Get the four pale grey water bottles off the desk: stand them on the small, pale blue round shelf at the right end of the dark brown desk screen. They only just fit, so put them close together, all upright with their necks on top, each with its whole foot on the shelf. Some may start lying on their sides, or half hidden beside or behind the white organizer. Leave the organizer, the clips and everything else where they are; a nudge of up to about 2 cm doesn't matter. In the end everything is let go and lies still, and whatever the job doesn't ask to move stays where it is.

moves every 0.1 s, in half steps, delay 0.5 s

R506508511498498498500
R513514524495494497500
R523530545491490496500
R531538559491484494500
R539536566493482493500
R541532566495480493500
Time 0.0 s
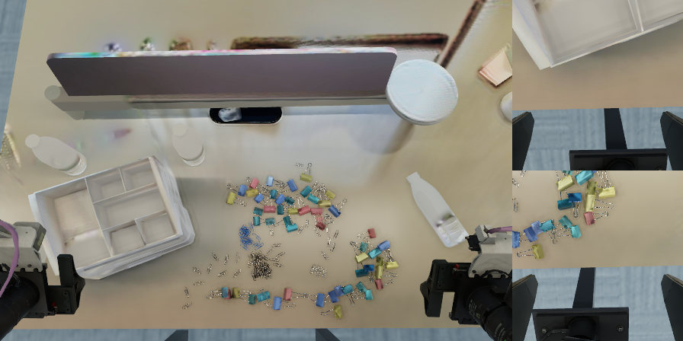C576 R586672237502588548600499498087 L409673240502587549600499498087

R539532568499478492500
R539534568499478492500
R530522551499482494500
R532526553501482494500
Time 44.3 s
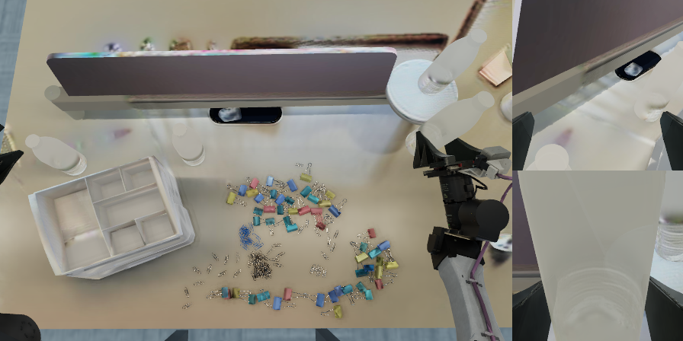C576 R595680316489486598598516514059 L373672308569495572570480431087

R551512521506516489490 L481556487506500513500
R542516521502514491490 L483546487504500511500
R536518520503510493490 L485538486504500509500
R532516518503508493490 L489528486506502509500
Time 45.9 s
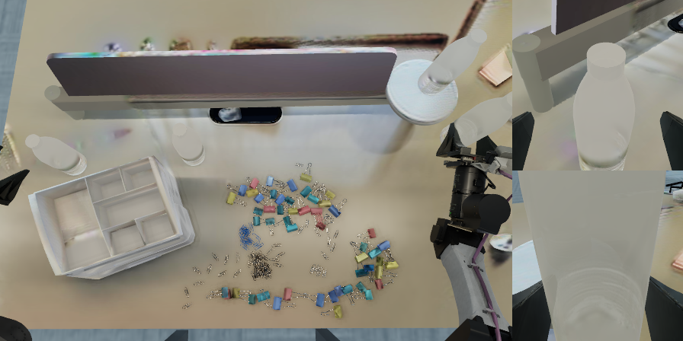C576 R616685320518481597598502482059 L362695304563499577577499437087

R496490503
R494490501 L500504500
R494496499
R496500499
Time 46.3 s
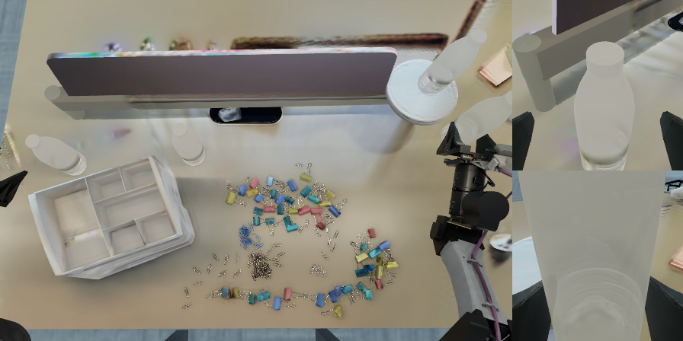C576 R617687321518481597598501482059 L361695303563499577577501437087

hold
hold
hold
hold
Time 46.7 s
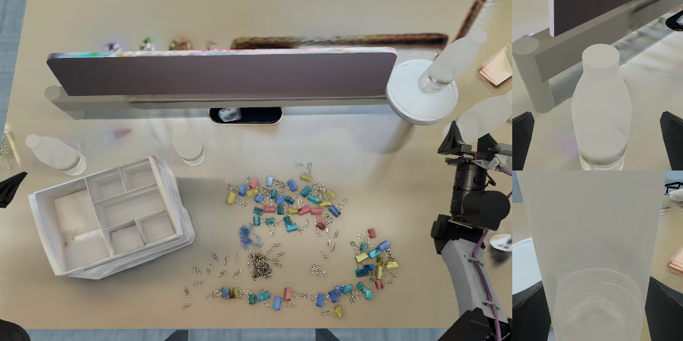C576 R618687322518481596598501482059 L362694302564499577577502436087

R496502513 L508506509498500498479
R493504526 L515510517498500498479
R488510553 L521510525500500500488
R483522574 L522512529
R477532573496500503490 L524514528498500502500
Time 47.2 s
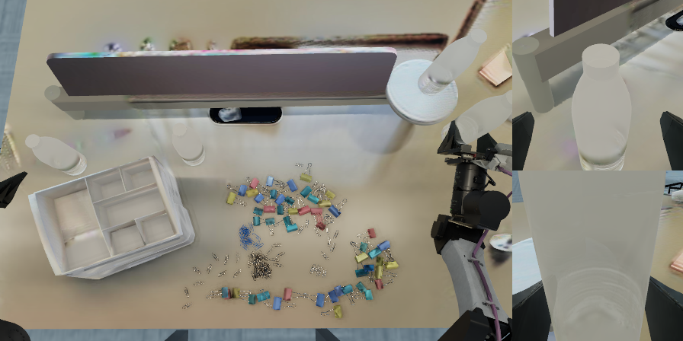C576 R618686322517480597598501483059 L362694302564499577577502436087

R473540574495500505490 L522514529
R477538575495502505490 L513508528503498506500
R488524553 L506500523507498507500
R491516540 L506502523505498503500
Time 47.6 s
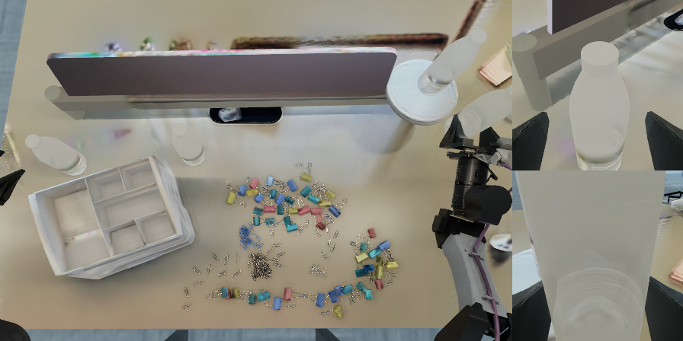C576 R618684327517478596599500483059 L362694302564500577577500436067

R493510538 L509504525
R495504540 L511506526
R491508536 L513508528
R488512535 L513508528
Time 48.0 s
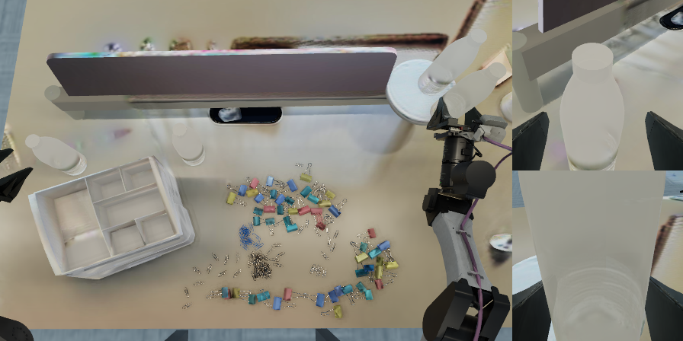C576 R614690339515480597599501485059 L365696304565501576576498435067

R484512535 L511512526
R480514536 L511512526
R476514537 L509512527
R474516535 L509512529
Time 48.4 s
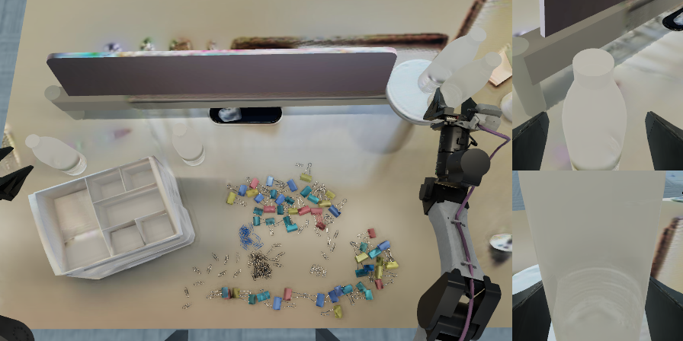C576 R614690344516479597599501484059 L366696305565501576576500435067

R472516536 L511514528
R473516527 L511518528
R473516521 L509520529
R474516515 L509520529498498498500
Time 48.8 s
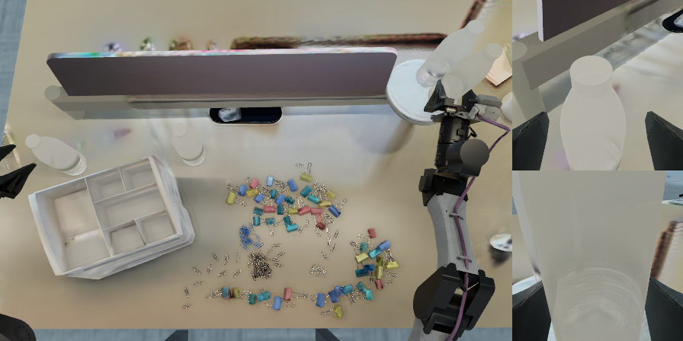C576 R615690349518479596598501482059 L367695306565501576576500435067

R476516513 L509522529
R478516510 L509528529
R478518510 L510528531
R478518510 L510528531
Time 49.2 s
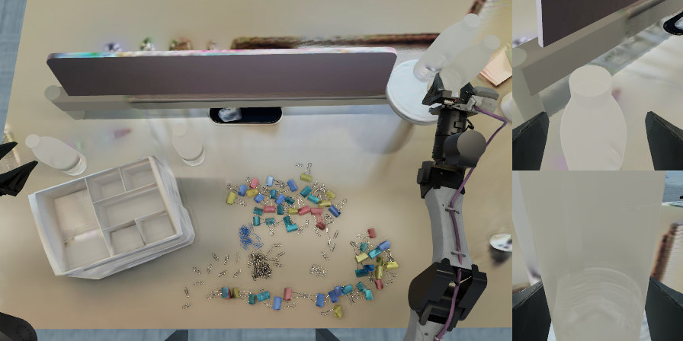C576 R614690353519479596598501481059 L369694307565500576576501435067

R478518510 L509530529
R479518508 L509530529
R483514505 L507530529
R496508503 L510530531
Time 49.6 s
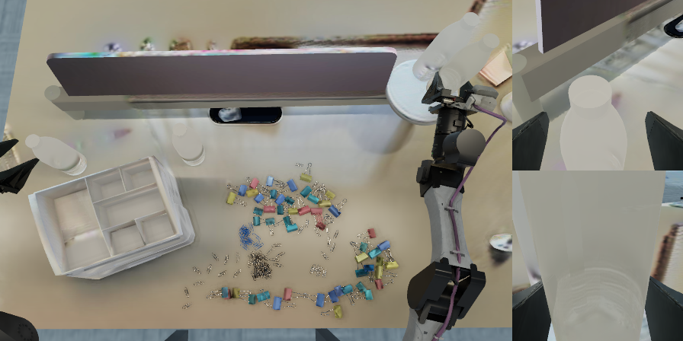C576 R614690354518479596598501481059 L370693309565500576576502435067

R512504500 L509532529
R530498496 L509532529
R542494494 L507532527
R544492494 L507530527
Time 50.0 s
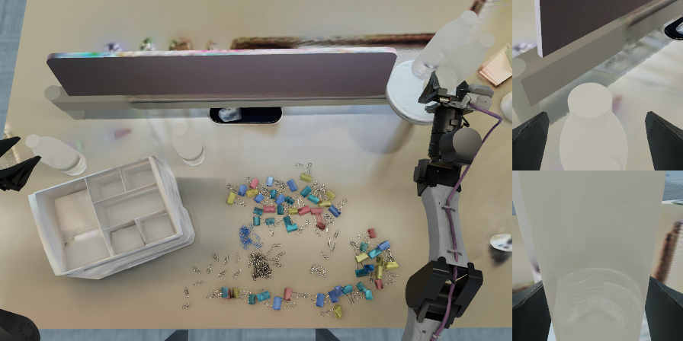C576 R612691355518480596598501482059 L371693310565500576576502435067

R545494492 L507530525
R546496494 L507530525
R544496498 L507530525
R543494500 L507530525
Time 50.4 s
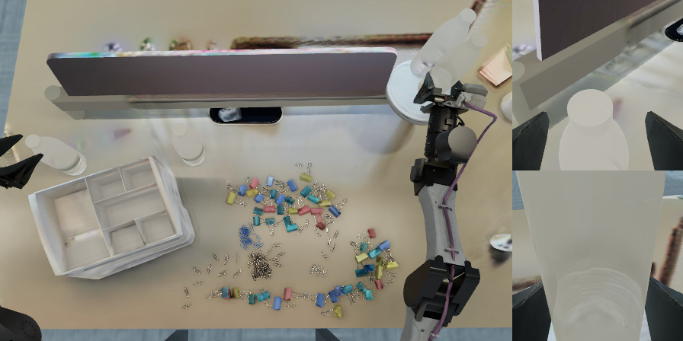C576 R611693356517481597598501483059 L372693311565500576576502435067

R542496498 L507532525
R540498499 L506532523
R538500499 L506532523
R534500498 L506530523
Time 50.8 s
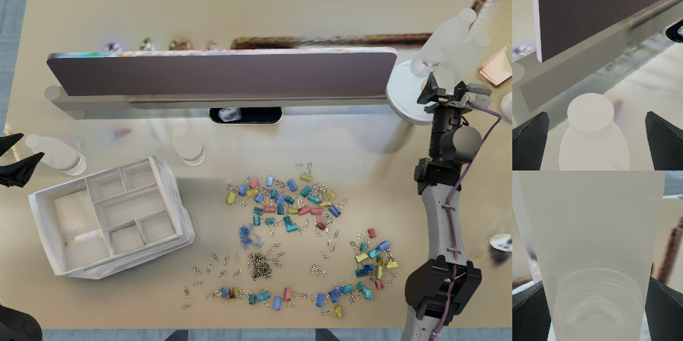C576 R613693356516482597599501484059 L372693312565500576576502435067

R531500494 L506530521
R529500493 L505528517
R529500493 L503520514
R529500493 L500518512
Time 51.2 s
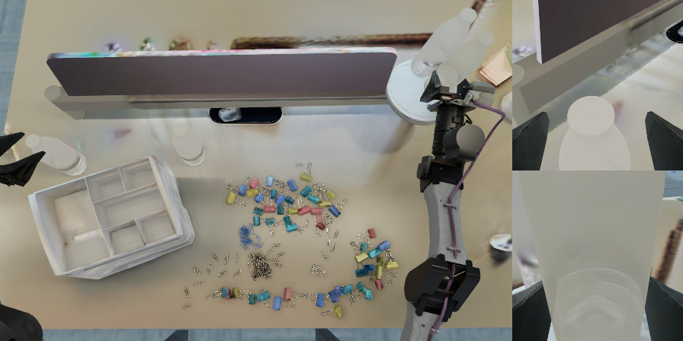C576 R615694357516481597599501484059 L373693313565500576576502435067

R529500493 L502516510
R527500493 L501510506
R524500496 L501502504
R514500497
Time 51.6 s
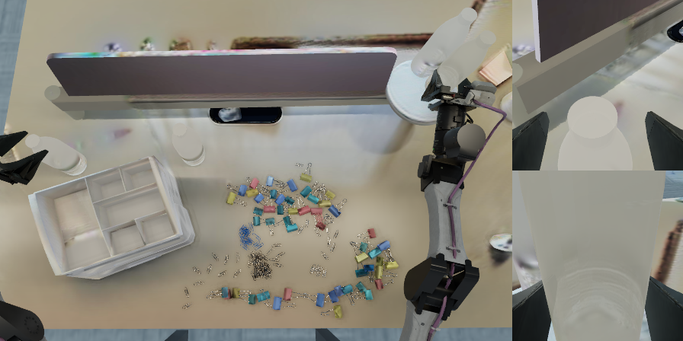C576 R616694358516480597599501484059 L373695314565501576576501435067

hold
R496500501
R494500501
R494500501
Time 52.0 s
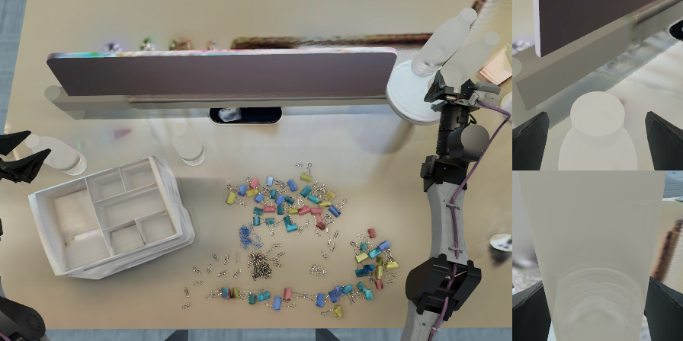C576 R617694357516481597599501484059 L373697315564501577577500436067

R494500501
R494500501
R496500501
hold
R500500500500500498514
R500500500500500498511
R500502500500500500509
R500520502
R500524502494500501500
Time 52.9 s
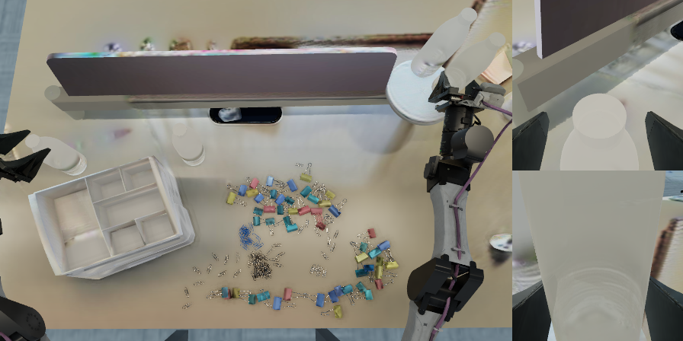C576 R620694357517481597598502483059 L373697316564501577577500436067

R500524502494500501500
R500522502
R500522502
R499522496
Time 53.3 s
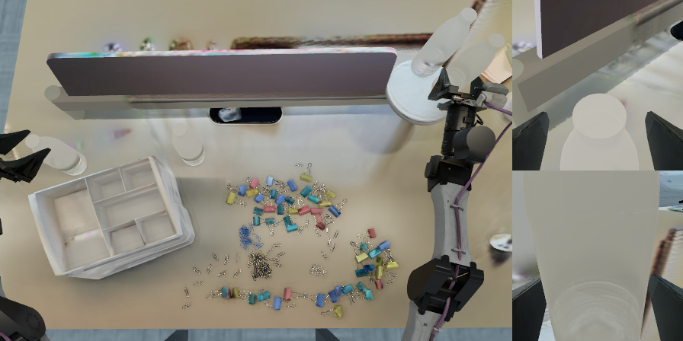C576 R620690357517477596598501483070 L373697316564501577577500436067

R499518492
R495506474
R492470457
R486440437507500497500
R481420428511500496500
R479420419511500496500
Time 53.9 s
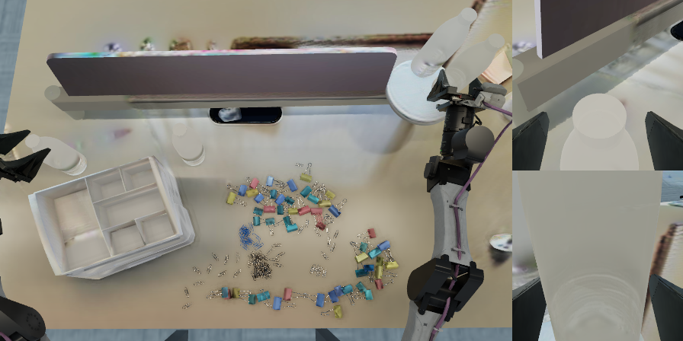C576 R620694357517481597598502483070 L373697316564501577577500436067

R479438419508500499500
R484456436
R486466446
R487470450
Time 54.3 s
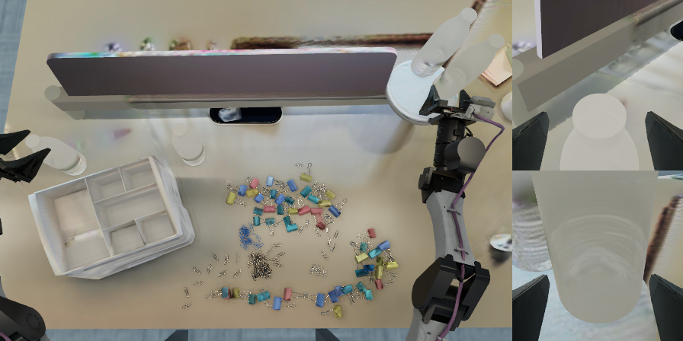C576 R618701350517485597598502483070 L373697316564501577577500436067

R487468452506500497500
R488462457507500497500
R489460465507500497500
R493462471508500499500
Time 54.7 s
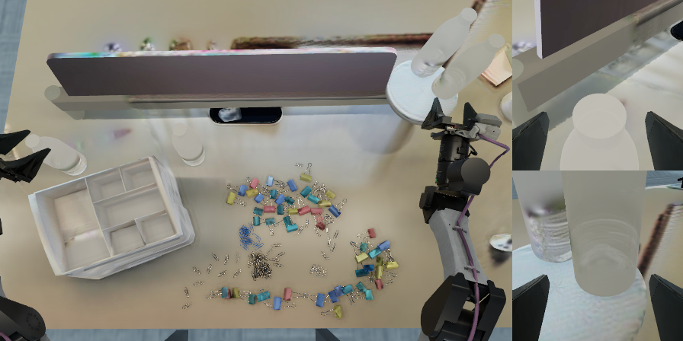C576 R615694339517482597598502483070 L373697316564501577577500436067

R493466473506500499500
R493468475506500499500
R493466475506500499500
R493464475507500497500
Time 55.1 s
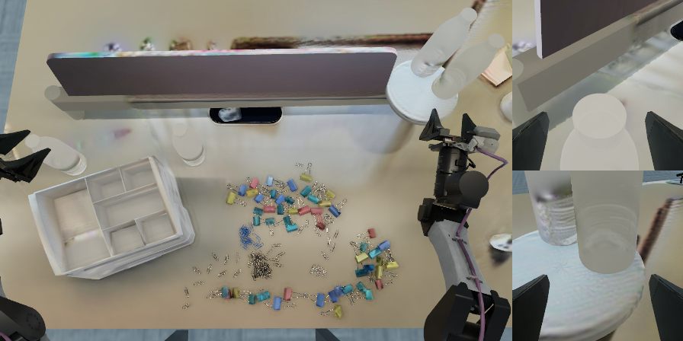C576 R613694332517483597598502483070 L373697316564501577577500436067

R494464477507500497500
R497466482507500497500
R498468488506500499500
R496470491506500499500
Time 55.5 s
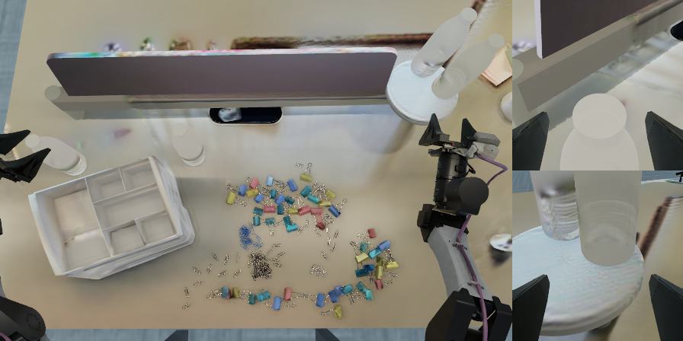C576 R613694329517483597598502483070 L373697316564501577577500436067

R496470491506500499500
R498470490506500499500
R499472492506500499500
R499482494
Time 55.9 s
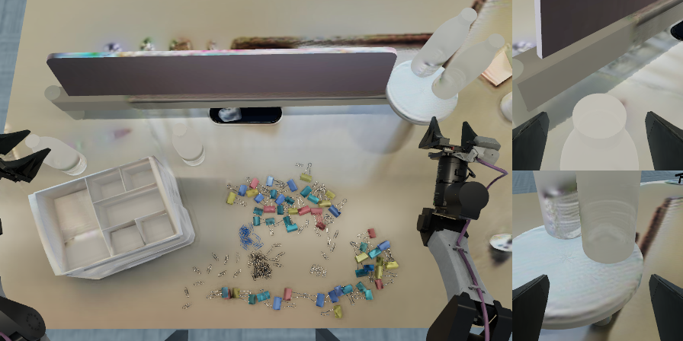C576 R612693327517483597598502483070 L373697316564501577577500436067

R500494498
R500504500
R500506500
R500506500
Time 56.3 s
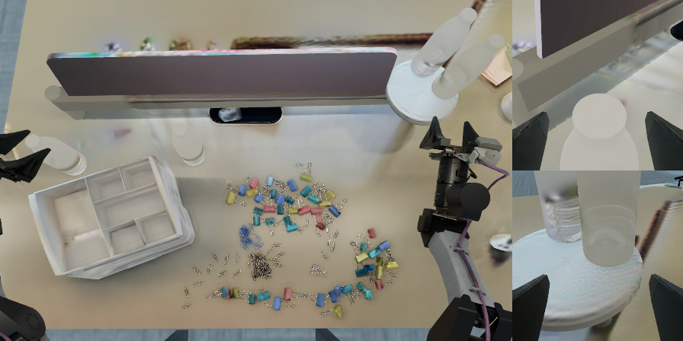C576 R612691326517481597598502483070 L373697316564501577577500436067

hold
hold
hold
R505502513500500500507
R511502526500500498507
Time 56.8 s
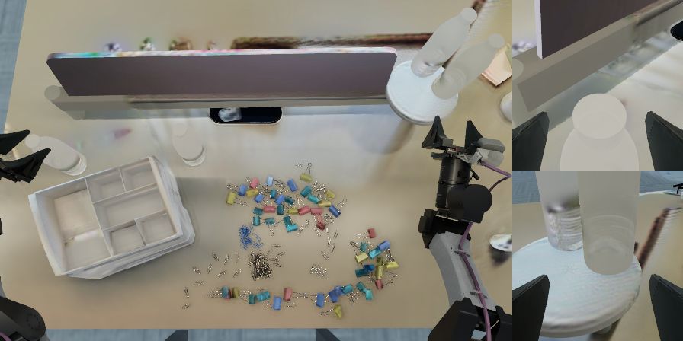C576 R612689326517480596598502483070 L373697316564501577577500436067

R522504553502500498505
R533512577
R532540571
R534556575492500501500
R535546579494502499500
R529536566
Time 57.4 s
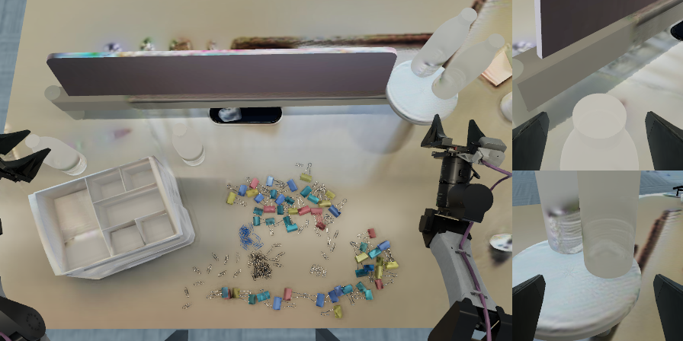C576 R612688326517479596598502483076 L373697316564501577577500436067

R521536557
R518536556
R516538554
R512544543494500501500
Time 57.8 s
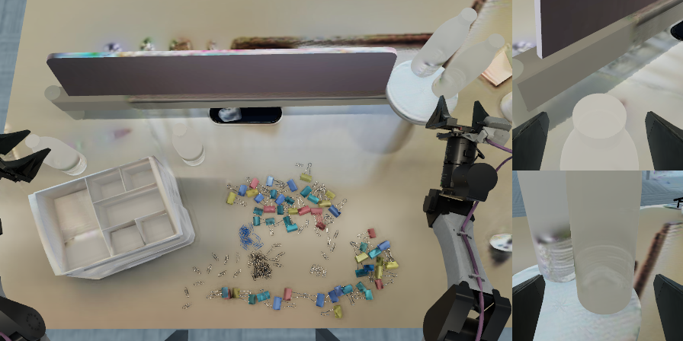C576 R615686337517477596599501483076 L373697316564501577577500436067

R507546537494500501500
R507544535494500501500
R506544533494502501500
R506546531494502501500
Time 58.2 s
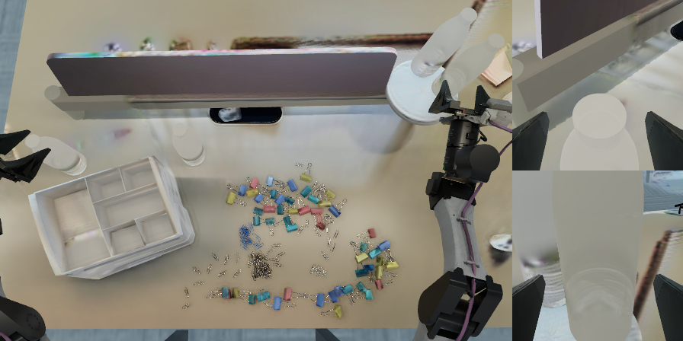C576 R618686346517476596599501483076 L373697316564501577577500436067

R505548529494502499500
R503548526494500499500
R502548524492500501500
R500548524492500501500
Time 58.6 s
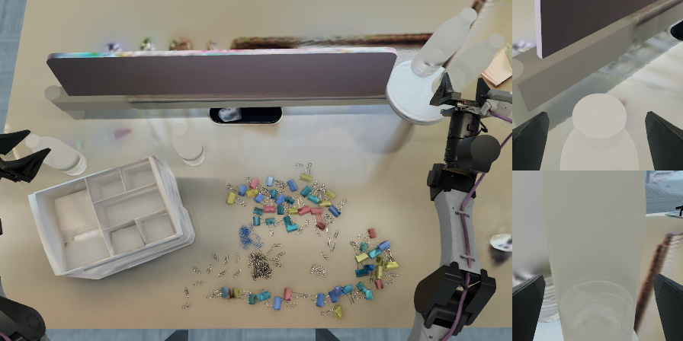C576 R619686351517476595599501483076 L373697316564501577577500436067

R500546520494502501500
R499546518494502499500
R499550516492500501500
R499550514494500501500
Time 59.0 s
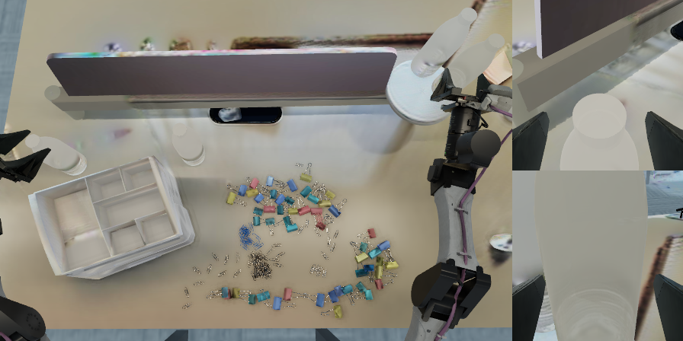C576 R620686354517476595599501483076 L373697316564501577577500436067

R499548514494500501500
R499550514492500500500
R498544511494500501500
R497528507
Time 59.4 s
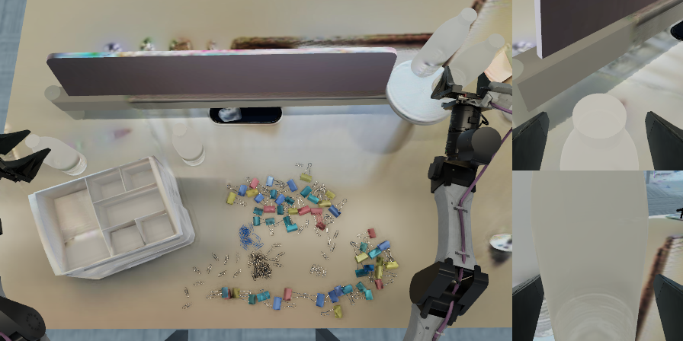C576 R620686355517476595599501483076 L373697316564501577577500436067

R498506502
R500494500
R502492500
R502494500
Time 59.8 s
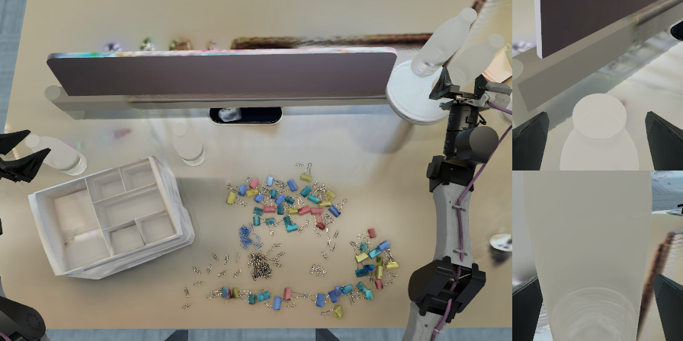C576 R620688356517477596599501483076 L373697316564501577577500436067

hold
hold
hold
R502502500500502498464
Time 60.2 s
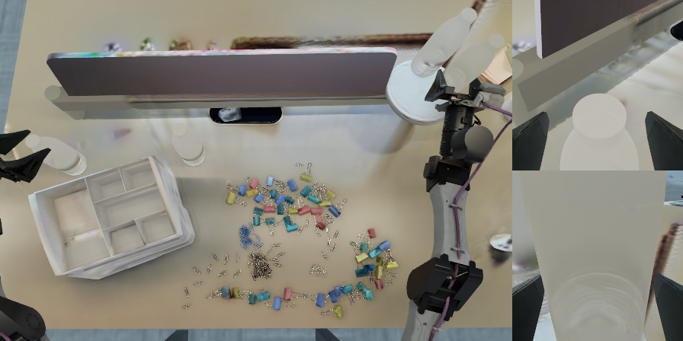C576 R620692357517479596599501483076 L373697316564501577577500436067

R502502500500502500464
R500502500500500500479
R500502500500500500482
R500502500500500500482
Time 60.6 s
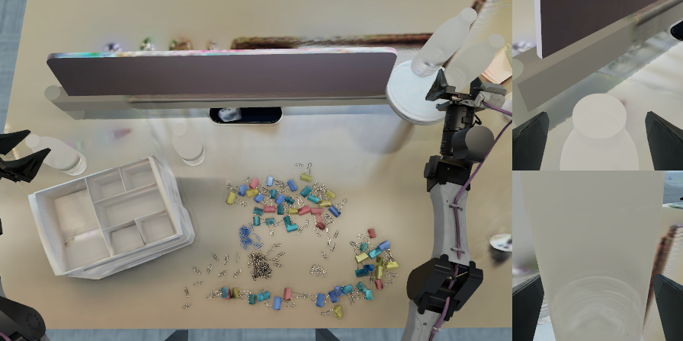C576 R620692357517478596599501483076 L373697316564501577577500436067

R500502500500500500482
hold
hold
hold
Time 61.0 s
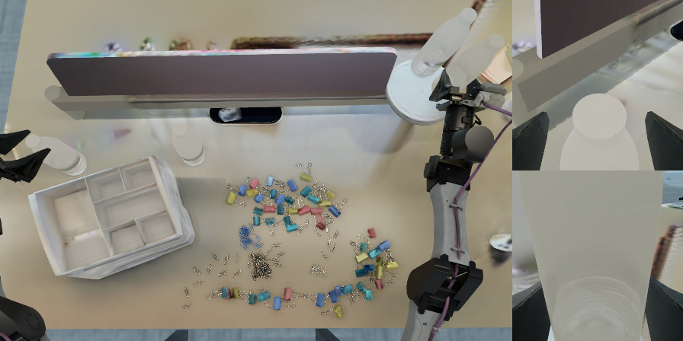C576 R620692357517478596598501483059 L373697316564501577577500436067

hold
R500498498
R499494496
R494486489
R487480482
R464478470
R442478460
R417478469
R403476481
R409476491498494500490
R412476498498490500490
R419478503498490500490
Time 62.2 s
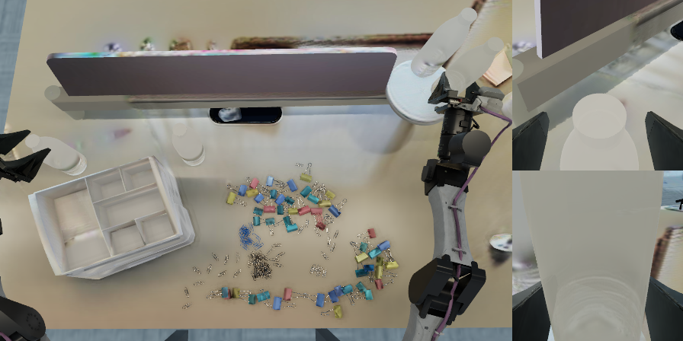C576 R619692354519477595598501481059 L373697316564501577577500436067

R427478503498490500490
R436478504500490500490
R436480506500490500490
R438482507498488502490
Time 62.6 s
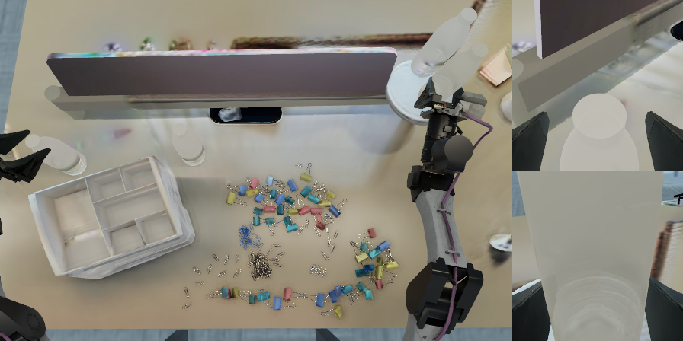C576 R611692351522478595597501477059 L373697316564501577577500436067

R441484509500488502490
R445486510500488502490
R451488509500488502490
R459490508500490502490
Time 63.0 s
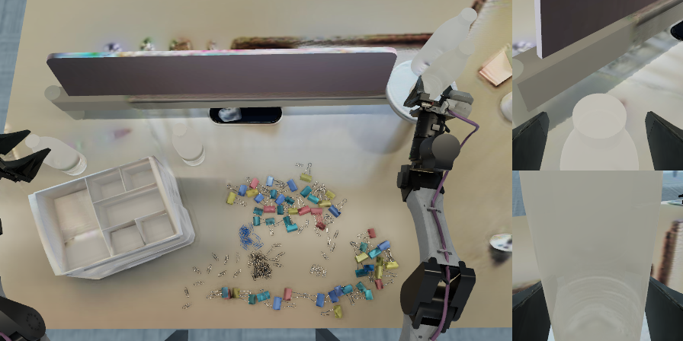C576 R604692352523478595597500476059 L373697316564501577577500436067

R465494509502490502490
R469494508502490502490
R471494505500490502490
R472494505500490502490
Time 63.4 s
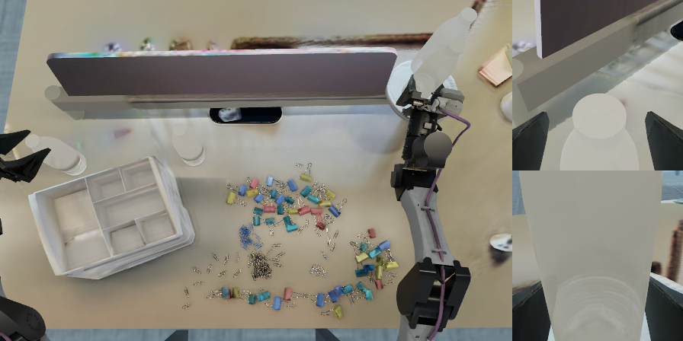C576 R600692353522478595597499477059 L373697316564501577577500436067

R472494505500490502490
R472494505500490502490
R472494505500490502490
R474492505500492502490
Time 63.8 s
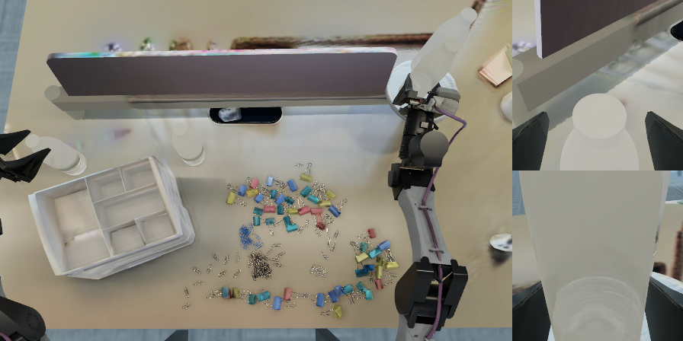C576 R598692354522478595597499478059 L373697316564501577577500436067

R476494504500492502490
R482494501502492502490
R490494500
R500494498
R506494499
R508494499
